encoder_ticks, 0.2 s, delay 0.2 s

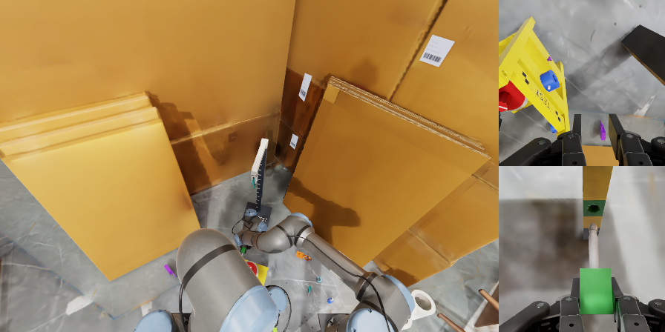R joints -53 -196 -38 -56 116 -131, 537 68 81, -50 16 -85, 30 95 0, 27. L joints -143 -117 -147 -17 108 80, 135 54 497, 14 34 -93, -71 69 14, 26. Camera -73 52 1576, 70 -1 -72, 0 -100 2
1447,-182,1618,1407,3363,558,27,424,716,380,1850,3277,2960,26

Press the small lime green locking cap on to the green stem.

1447,-182,1618,1408,3363,558,0,217,470,481,1983,3380,2916,33
